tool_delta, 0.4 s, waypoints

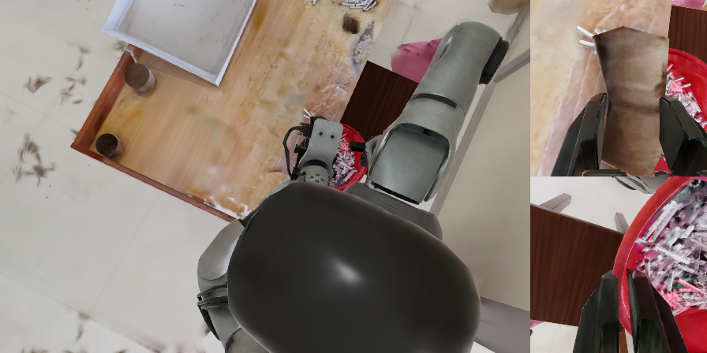R 220 762 157, -7 100 1, -99 -7 12, 5. L 107 692 177, 18 72 67, 96 0 -27, 34. Camera 704, 0 99 16, 100 0 0

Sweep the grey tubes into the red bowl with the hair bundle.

R500500500500500500495 L506502492495499505466
